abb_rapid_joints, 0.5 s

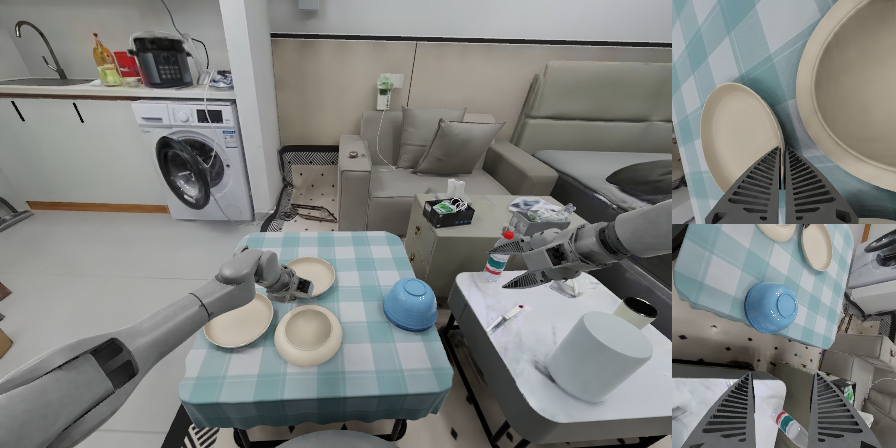R joints -75 -78 26 -106 -9 9 55, 547 -402 261, 58 21 -79, 74 27 61, 78. L joints 17 30 48 -79 45 15 -53, 669 135 24, 50 -16 -85, -81 26 -53, 4. Base. Camera 44 21 713, 84 -1 -55, -1 -100 2
T_ROB_R: MoveAbsJ [-74.8,-78.5,25.9,-106.1,-9.4,8.9,55.5], vmax, fine, tool0;
T_ROB_R: g_MoveTo 78.2;
T_ROB_L: MoveAbsJ [16.6,29.9,48.4,-78.7,45.2,15.1,-52.8], vmax, fine, tool0;
T_ROB_L: g_MoveTo 4.2;
Set_base [0.0,0.0,0.0];

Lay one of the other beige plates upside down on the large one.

T_ROB_R: g_MoveTo 79.9;
T_ROB_L: MoveAbsJ [18.6,31.9,47.2,-83.6,45.4,16.1,-51.8], vmax, fine, tool0;
T_ROB_L: g_MoveTo 0.0;
